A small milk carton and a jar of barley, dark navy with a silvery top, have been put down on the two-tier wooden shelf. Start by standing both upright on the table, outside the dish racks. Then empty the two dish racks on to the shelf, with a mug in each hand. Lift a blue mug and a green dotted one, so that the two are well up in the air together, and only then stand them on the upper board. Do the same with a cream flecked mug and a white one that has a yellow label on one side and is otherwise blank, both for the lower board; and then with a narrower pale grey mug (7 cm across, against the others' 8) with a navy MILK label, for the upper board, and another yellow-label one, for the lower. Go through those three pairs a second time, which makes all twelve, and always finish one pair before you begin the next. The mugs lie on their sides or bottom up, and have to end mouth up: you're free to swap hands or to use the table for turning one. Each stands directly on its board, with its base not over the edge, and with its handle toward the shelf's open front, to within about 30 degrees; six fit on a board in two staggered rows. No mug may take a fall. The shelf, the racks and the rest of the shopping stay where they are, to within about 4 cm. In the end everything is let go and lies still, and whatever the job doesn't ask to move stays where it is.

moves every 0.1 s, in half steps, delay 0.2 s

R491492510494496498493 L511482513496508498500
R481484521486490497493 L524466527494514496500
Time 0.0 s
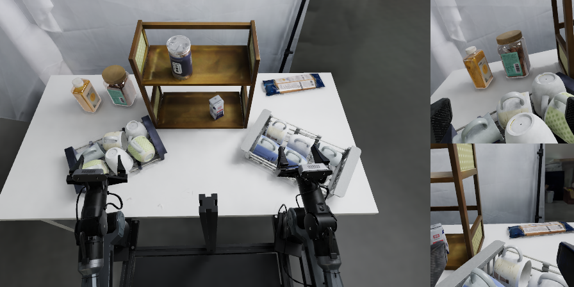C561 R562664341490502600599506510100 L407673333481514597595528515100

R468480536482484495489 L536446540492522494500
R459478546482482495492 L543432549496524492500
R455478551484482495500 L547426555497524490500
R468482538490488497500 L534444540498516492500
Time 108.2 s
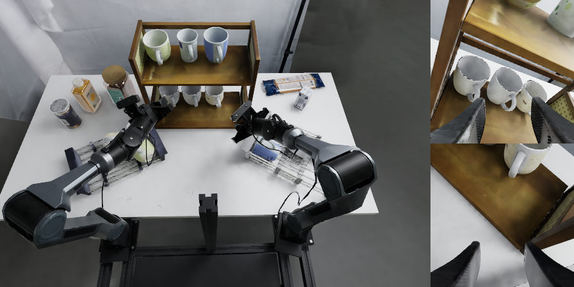C561 R522690379465572559570479568040 L449662379519534592587451500040

R567494452473482476500 L458542465471500482500
R571494448471482474500 L458542461467498482500
R561496456473484478500 L464538464471498486500
R563500454471484476500 L460540460465494488500
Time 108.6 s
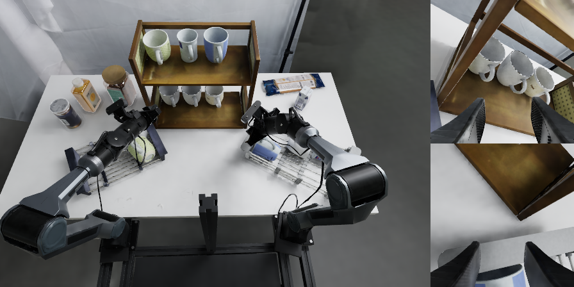C561 R533688372469583547562480576040 L441668375524544586581442507040

R569504450465482474500 L456542457460492492500
R561512456467484476500 L453542453454490491500
R548516463469484480500 L453536453454488493500
R527516476479490487500 L457532453454488495500
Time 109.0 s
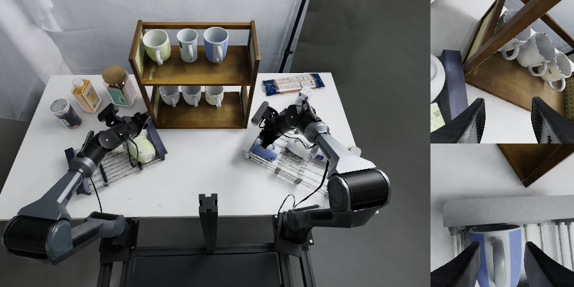C561 R543687366477592532554485583040 L435675369525560576576440523040

R515516485485494491500 L459530453454486497500
R509514490490498495500 L463534456454486499500
R506512494492498498500 L466536460456488501500
R504512494492498498500 L474530470466490502500
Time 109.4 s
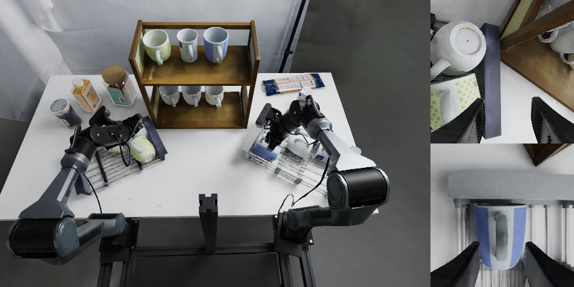C561 R547688363481595524549488586040 L428680362522576561573446542040

R504510494492498498500 L479526477470492502500
R502508494494498498500 L483524483474492502500
R502504496 L485522485476494503500
L487520485478494503500
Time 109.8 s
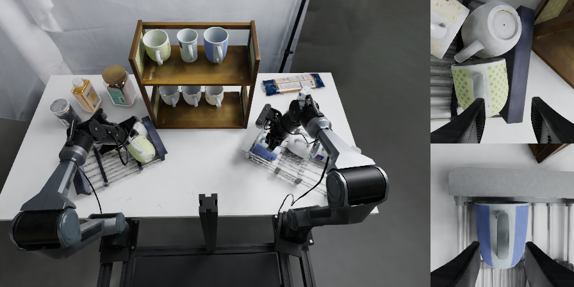C561 R547688363482596521548490587040 L424684357518587546571456555040

L489516489484496501500
L490516491484496501500
L492516492484496501500
L492518492482496503500
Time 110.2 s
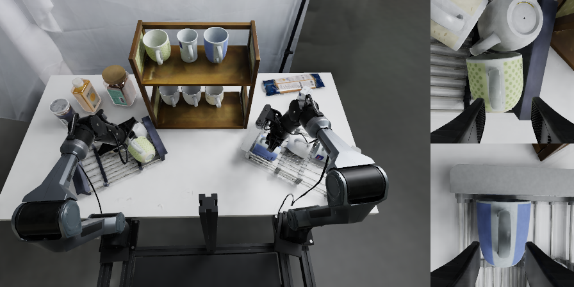C561 R547689362482596520548490587040 L422687355516591537571463560040

L492514492486496501500
L494510494492496502500
L498506496
L498504498
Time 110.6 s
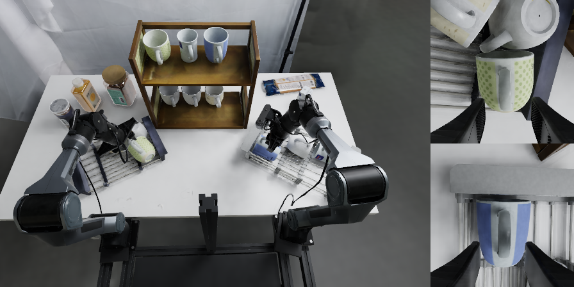C561 R547689362482596520548490587040 L421689354514594531570468564040

hold
hold
hold
hold
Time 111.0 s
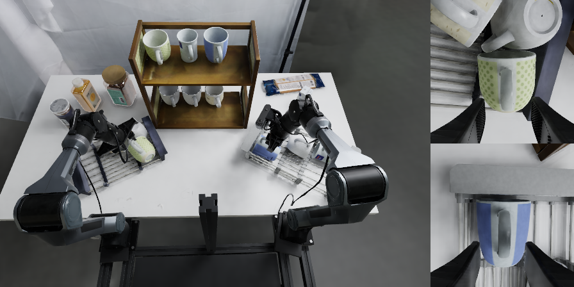C561 R547689362482596520548490587040 L421689354514594530569469565040

hold
hold
R498518506 L504518504500500498500
R495536512 L508536508502500496500
R493548514 L509548513
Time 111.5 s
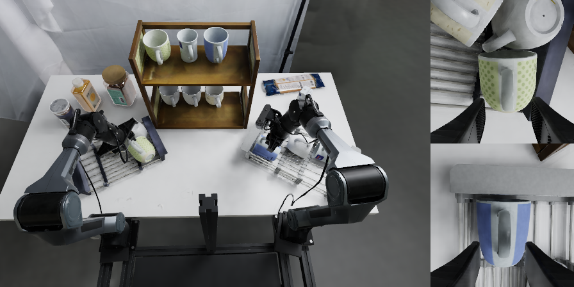C561 R547689362482596520548491587040 L421690354514595530569469566040

R489552513 L511550517
R491544510 L509540519
R490536507 L507532516
R490522501 L505518510
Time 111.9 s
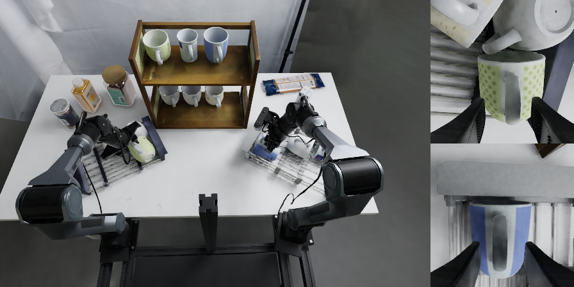C561 R547696364483597520548490587040 L421696355514595529569470566040

R492512500 L506510506
R492508498500500502460 L504504504504498498460
R492506498500500502460 L504504502504498498460
R492506498500500502475 L502504502502498498475
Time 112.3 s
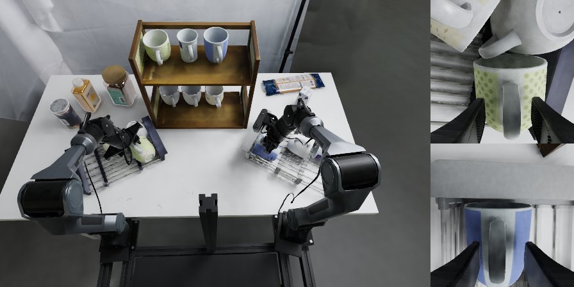C561 R547698365483596520548490587032 L422699357514595529569469566033

R492504498500500502488 L502502502502498498489
R494504498500500502488 L502502502502498498489
R494504498500500502488 L502502500502500498489
R496488498498500498490 L500482498500500498490
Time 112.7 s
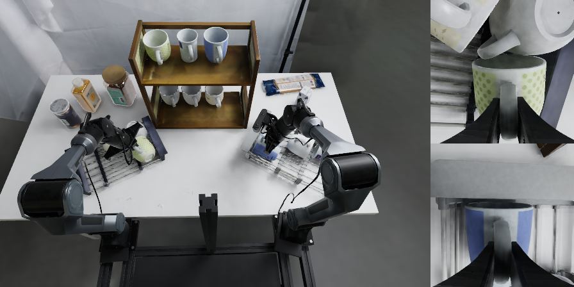C561 R547699365483596520548490587012 L422699357515594530568468566012

R496470498 L500462496496502498490
R500444496498500494490 L504426492498502496490
R506420496501502490490 L508390494
R520390495511502491490 L506360494514498497490
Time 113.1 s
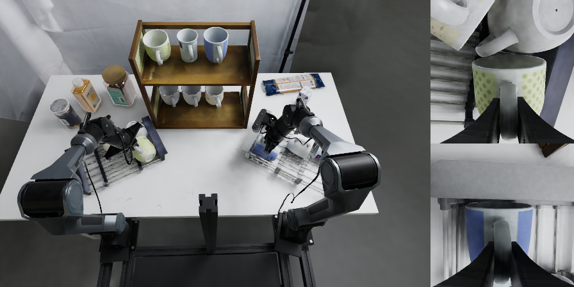C561 R546698365484597519547491588012 L423698356516594529569469566012

R535372492517504491490 L506346494522496497490
R530360496526504498490 L498342498530492502490
R522356499532506502490 L490340505538490506490
R505358510537506510490 L483360511538490508490
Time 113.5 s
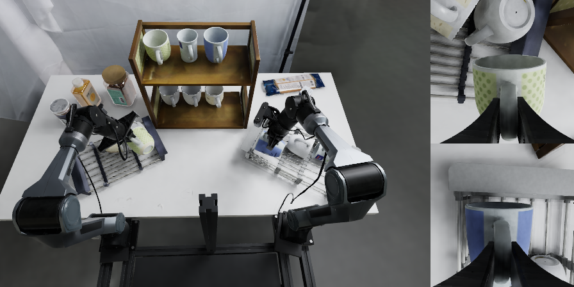C561 R548684363487597520546488588012 L425679356519592534567463564012

R493360516539506514490 L483382511534492508490
R493392516531506512490 L488422507522494505490
R493422510523506511490 L492452502514496503490
R496446506515506509490 L494470500508498502490
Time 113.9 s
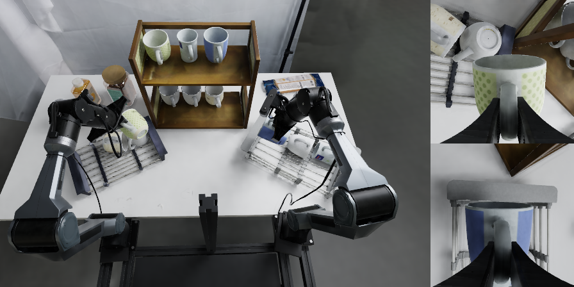C561 R548666364484592536548475584012 L423660358514586550566455560012

R496452504514504507490 L496474498508498502490
R496450506514504507490 L496474498508498502490
R496448506514504507490 L496474500508498502490
R498452506514504507490 L496476500506500502490
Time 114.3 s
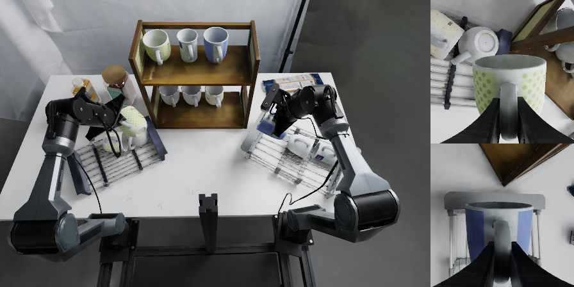C561 R547661365481590540550473583012 L423659358513585551566454560012

R500458504512502505490 L498484500
R502462502512502505490 L500492500
R502464502512502503490
R502466502510502503490
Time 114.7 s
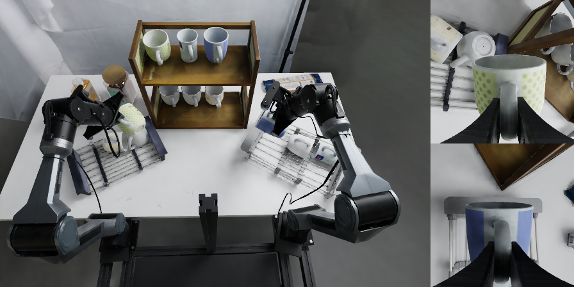C561 R546659366480589542550473582012 L422656358512584553566453559012

R504466502510502503490
R504472502508502502490
R504482502506502502490
R502492502
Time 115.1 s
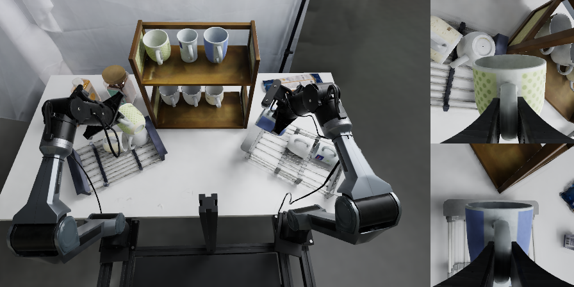C561 R546657366479587544551471581012 L422655358512584553566453559012

hold
hold
hold
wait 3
R492494502508500504490 L506496502508504498490
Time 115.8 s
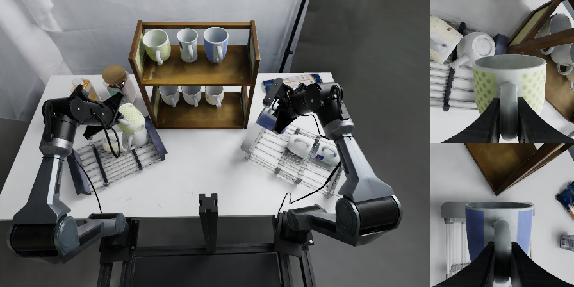C561 R546655366479586546551470580012 L422655358512584554566453558012

R482488501513500511490 L514490505516508497490
R470478504523500519490 L528480508530512496490
R460472506530500528490 L537472512540518496490
R451466507534500532490 L545466517546520497490
R447462509538500534490 L547464519548522497490
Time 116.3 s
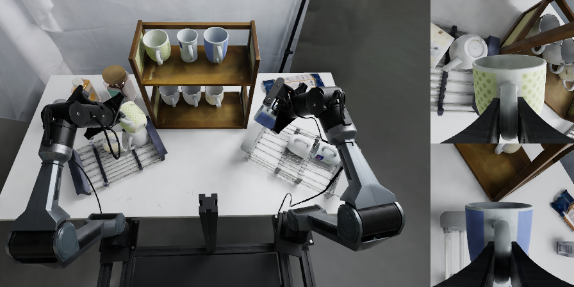C561 R544652366474581552554467577012 L424653358515579560568448551012

R447458511538500534490 L547464519548522497490
R449458511538502534490 L547462519548522499490
R451456513538502536490 L547462521550520501490
R453454513536504536490 L545460525550518503490
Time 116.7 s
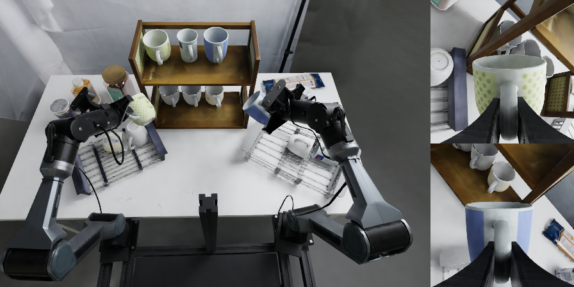C561 R536647367461564567561464570012 L432649360524562575573438528012

R457452515536506538490 L543460527552516505490
R459450518536508538490 L540460528552514507490
R461448520536510538490 L538460530552510509490
R463448520536512538490 L536458534551508513490
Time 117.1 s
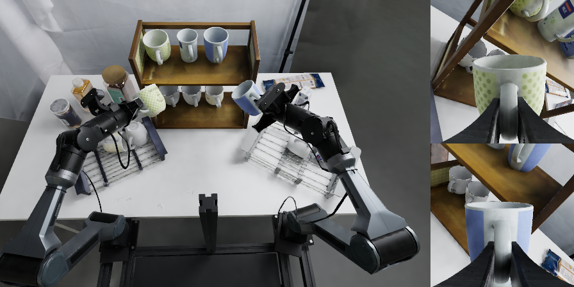C561 R528641369452542577570465563012 L440644363533543584577436502012

R465448522534516540490 L534460536549502517490
R467450524532520542490 L532466540547496521490
R470458530528524540490 L534470540543490525490
R474470535524528535490 L534472540540486528490
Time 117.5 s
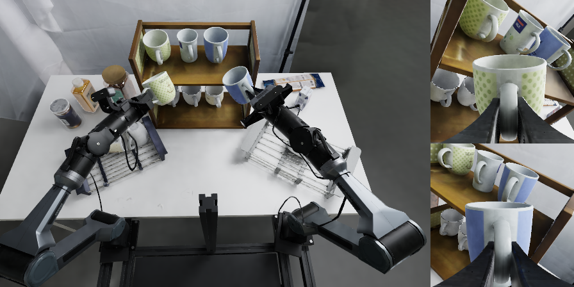C561 R521633371450517585580471553012 L448637368537521590581445479012

R482482541522534531490 L532474538536478532490
R485488543520536531490 L528478538532470534490
R501498550518538529490 L524480537528464534490
R511504555518540527490 L522480535524462533490
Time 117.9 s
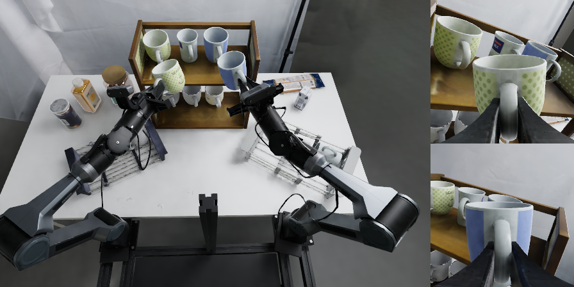C561 R516629377462497592591483537012 L457634373532506594589464472012

R515506557517534521490 L520486537520460533490
R511508553515528517490 L518492541518458533490
R504512542511520513490 L509504547514460529490
R498514534510514509490 L503512550513462525490
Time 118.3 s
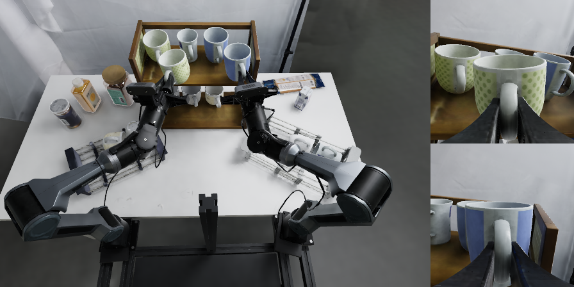C561 R518632386483488598598494516012 L463631379515498599598484485012

R499506520508508504490 L496510536509474517490
R497506512508504500490 L494512530505480512490
R498506506508502500490 L494512526505486510490
R498504502508502498490 L495508522506488508490
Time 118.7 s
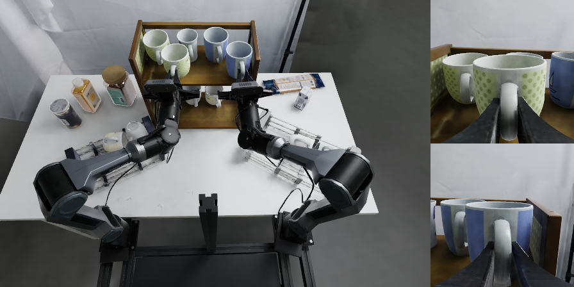C561 R518635391491486599600499509012 L465634386499494600600497501012

R494504500508500496490 L493512516504492506490
R494506498508500494490 L491510510506494504490
R492506498506498494490 L492506506506494504490
R492506496506498494490 L490508503506494504490
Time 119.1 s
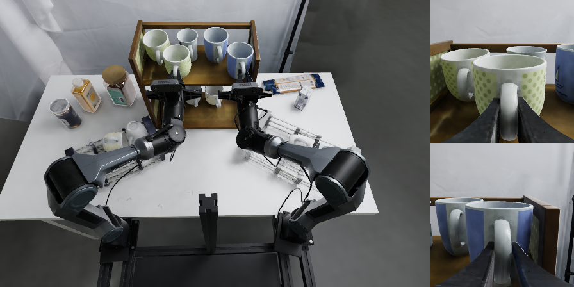C561 R519637392494485599600501507012 L466637389495495600600500505012

R492506496506498494490 L490514503504496504490
R492510496504498494490 L490514501504496504490
R490514497502496492490 L492516502504498504490
R490512497502496492490 L492514502502498506490
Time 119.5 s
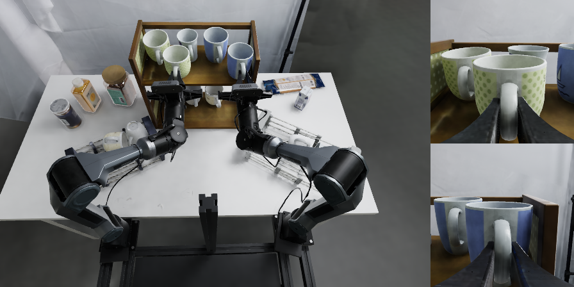C561 R519638392494484599600501506012 L465638390494494600600500506012

R490512497502496492490 L492514502502498506490
R490512497502496494490 L492512502500496506490
R490512497502496494490 L492512502500496506490
R490512497502498494490 L492512504500496506490
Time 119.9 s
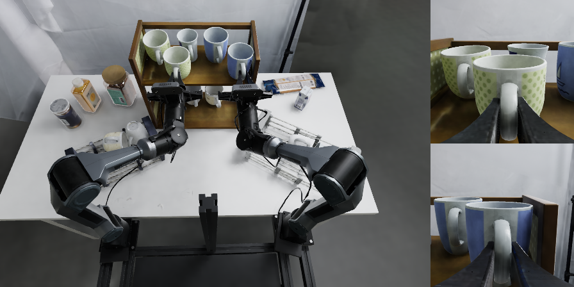C561 R519638392494484598600501506012 L465639390494493600600500506012

R490510497502498492490 L492512504
R490510497500498494490 L492512504
R494508500 L494512502
R494508500 L494512502
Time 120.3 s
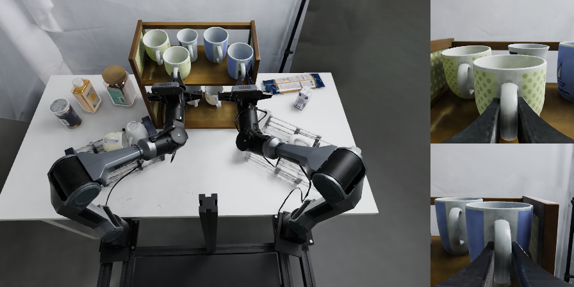C561 R519638392494482598600500506012 L465639390494493600600500506012

R496508500 L496510502
R496506500 L496510502
R496506500 L498508502
R496506500 L498508502
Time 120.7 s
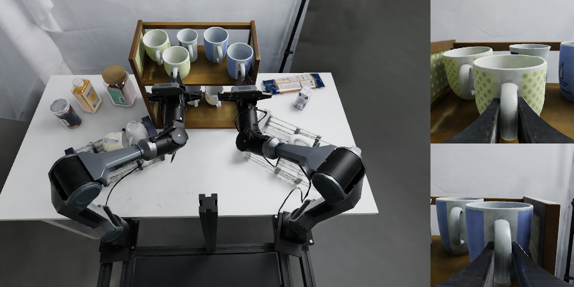C561 R519638392493482598600499507012 L465639390493492599600501507012

R496506500 L498508502
R496506500 L498508502
R496506500 L498506502
R498506500 L498508502
R498504500 L498506502
R498504500 L500506502
R498504500 L500506500
R498504500 L500506500
R498504500 L500506500
R498504500 L500504500
L500504500
L500504500
L500504500
hold
R500502500500500500534 L500504500500502500535
R500502500500500500534 L500504500500502500535
R502500500500500500526 L504498500500502498526
R508494502502502500507 L512480497504504496507
R510490503 L512476497506504496500
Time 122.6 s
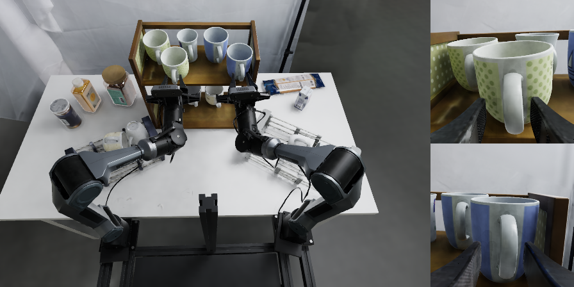C561 R517640392491484598600498508041 L463643390491494599600504509042

R510492501 L510476497506504496500
R506492500 L510480497504504496500
R507500482 L509490479
R508506464500500502500 L508498458500502500500
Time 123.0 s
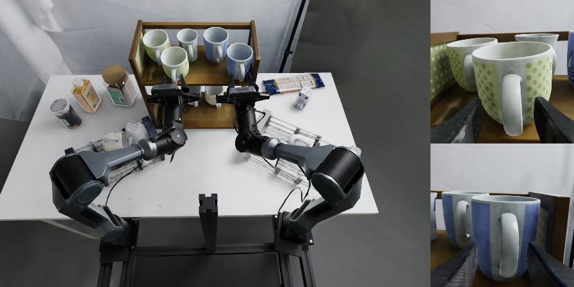C561 R517640392491484598600498509045 L463643390492494599600503508045

R520514441495498512500 L498512438495506510500
R526516427491496521500 L480528427493508518500
R525508443493498520500 L475526446493506518500
R536510460488498527500 L462534466490508525500
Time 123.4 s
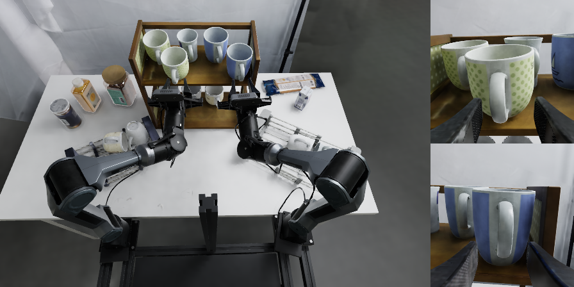C561 R519642386491486599600499509045 L466642384497494600600504503045

R546514469484498535500 L449542479488512533500
R554522473479498545500 L439554486484518541500
R555528479477498547500 L436558494481520545500
R557528485475498547500 L438556496481520547500
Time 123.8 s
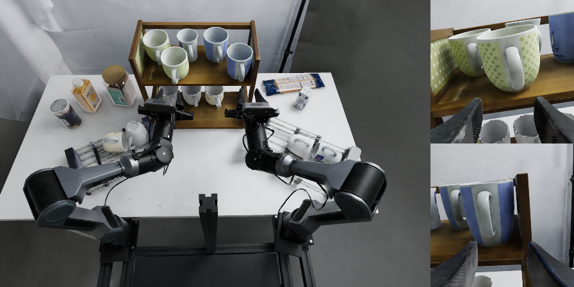C561 R525644379491491599598514510045 L460647377504500600598517496045

R559528489475500547500 L438558498481520547500
R557528491475502547494 L438556496479518547494
R556532493475502547494 L438556494477518547494
R554532493475504547493 L440552492477516547493
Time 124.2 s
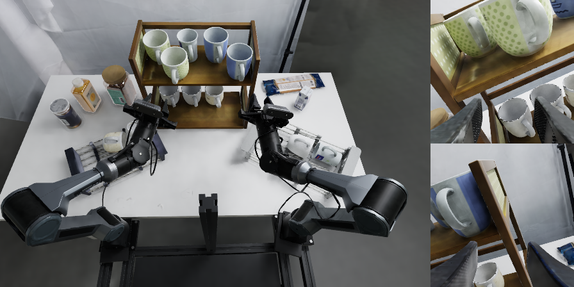C561 R534649376492502600592540506044 L449655377514512598591539483044

R553532493475504547500 L442552491475514547500
R551530491475506545500 L445550489473512545500
R551532491473506545500 L445546487473512545500
R549532491473508545500 L447536487473512545500
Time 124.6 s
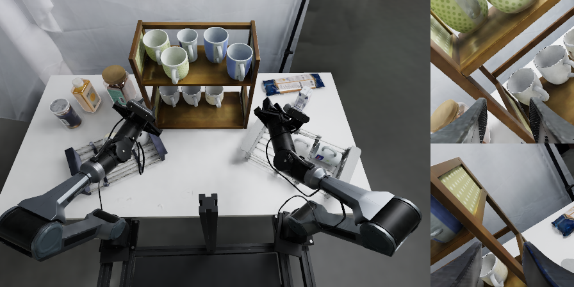C561 R544654375494514599579562496037 L439662376518529594577556469037

R547534489473508545500 L449530487473510543500
R545534487473510543500 L451528485474508541500
R543534487473510543500 L451528483472506540500
R541534486473510543500 L451526483470502540500
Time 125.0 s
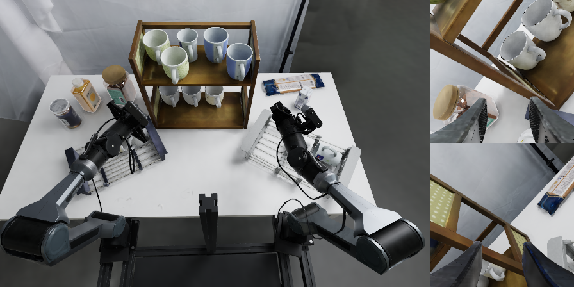C561 R553660374495527596561577482037 L431669374516547587558567454037

R537532486473510543500 L451526483470502540500
R535528486475512543500 L453528481468500538500
R533524486475512543500 L453534481466498538500
R533520486475512543500 L455536481466496536500
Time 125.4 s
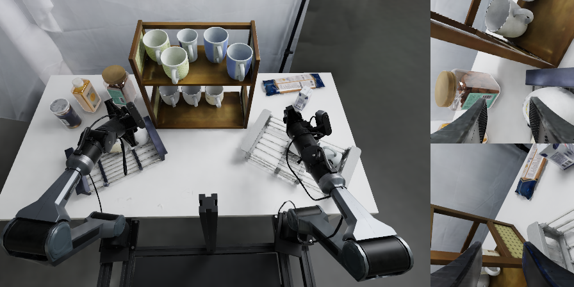C561 R561667372495541591541584464036 L424672371506562578539570441037

R535520484474512539500 L457536481466496536500
R533524484472510536500 L461536480464496536500
R533528484472510536500 L461536480464496536500
R533530484472510538500 L461536480462494536500
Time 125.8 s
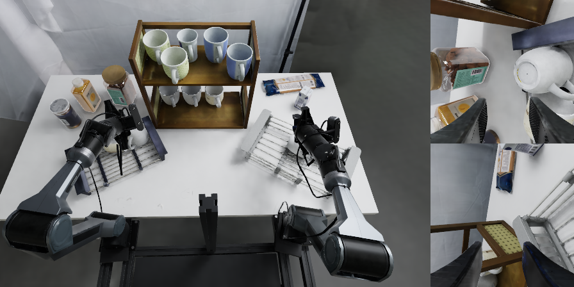C561 R567671369492552585517585450036 L417677368491575565526565428037

R533532484470510538500 L463536480462494536500
R531532482470510538500 L463536480462492534500
R531532482470510538500 L463538480462490534500
R531534480470510538500 L461540482462488534500
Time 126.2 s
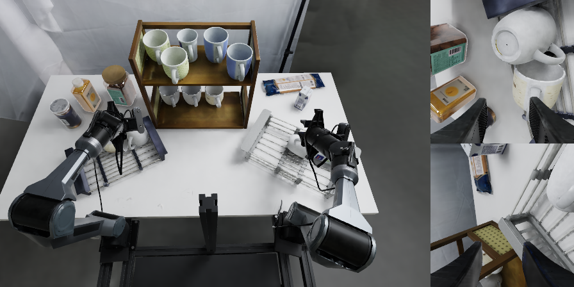C561 R574676366487563577496577436036 L411681364474583548515553417037

R531532482470510538500 L461542484462488534500
R529534482470510538500 L465538486468488528500
R525532483472508536500 L473532488475490523500
R517522489478506527500 L480522493483492515500
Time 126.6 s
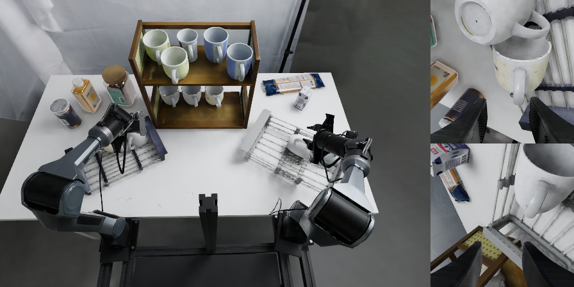C561 R580683362478572566476561425036 L406687362457585530511538408037

R512520493483504523500 L490512495490496507500
R510518495485502521500 L494506496496496504500
R508518494485502521500 L496506496
R506514494487502519500 L496506498
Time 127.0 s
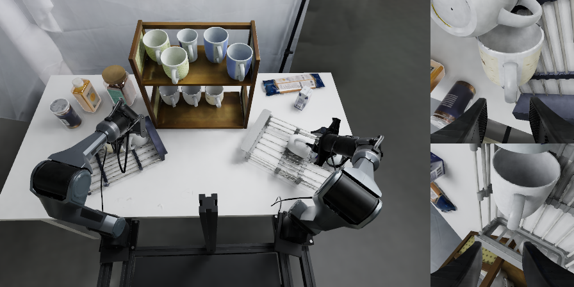C561 R583687360470576558464547419036 L403690361450584522511531406037

R504510496489502515500 L498506498
R502510498491502514500 L498506496
R502512500489502513500 L498504498
R502514500489502515500
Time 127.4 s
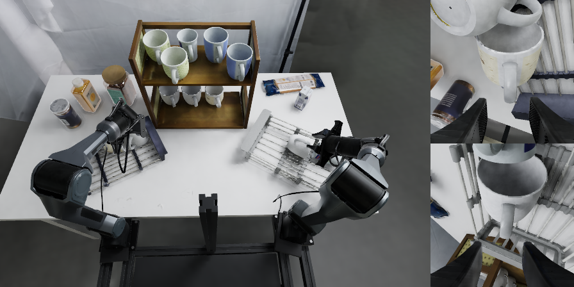C561 R584690360464577553459538417036 L403690361449583521512531406037

R500508500491500512500
R498502500496500508500
hold
hold
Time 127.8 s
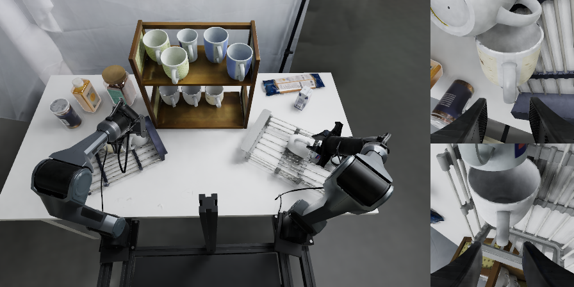C561 R585692359461577550456532416036 L403690361449583520512531406037

hold
R491512510 L490516501
R485526519500500506500 L482532505498500500500
R480536527 L477542509
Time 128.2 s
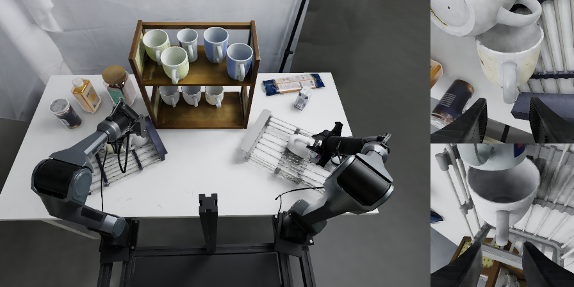C561 R585692359460577549456531416036 L403690361448583520512530405037

R478538529 L475544515
R480532525 L481536515
R483526521 L485530513
R489516513 L492518508
